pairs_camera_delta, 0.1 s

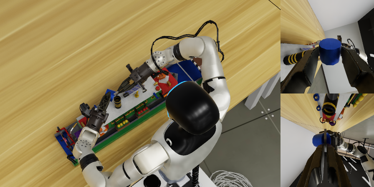R -69 -11 1508, -78 60 19, 59 80 -13, 4. L -115 10 1508, 38 -85 36, 18 -31 -93, 37. Camera 1554, 0 -47 -88

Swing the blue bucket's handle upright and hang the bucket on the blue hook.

R: position x=+2 y=+5 z=-4 rotation rx=-2.3 ry=+2.5 rz=+10.4 grip=-4 | L: position x=-3 y=+1 z=-6 rotation rx=+2.5 ry=-4.5 rz=-9.6 grip=-10
